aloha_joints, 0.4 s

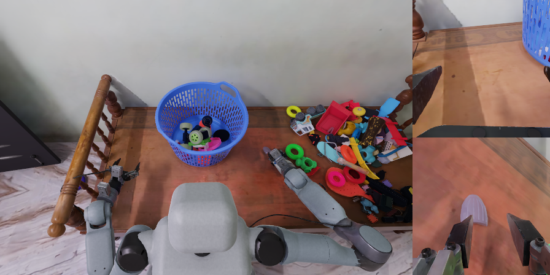R joints -124 6 68 114 49 -19 5, 527 -414 49, 83 6 -56, 40 -76 51, 38. L joints 97 -64 -73 -133 -37 36 26, 422 354 150, 94 -21 -27, -21 -98 0, 101. Camera -100 9 1152, 55 -3 -84, -2 -100 3
[1.698, -1.121, -1.281, -2.329, -0.653, 0.632, 0.453, 1.00, -2.157, 0.097, 1.194, 1.982, 0.853, -0.336, 0.087, 0.37]

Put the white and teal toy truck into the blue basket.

[1.698, -1.121, -1.281, -2.329, -0.653, 0.632, 0.453, 1.00, -2.045, 0.134, 1.333, 1.824, 1.017, -0.382, -0.149, 0.63]
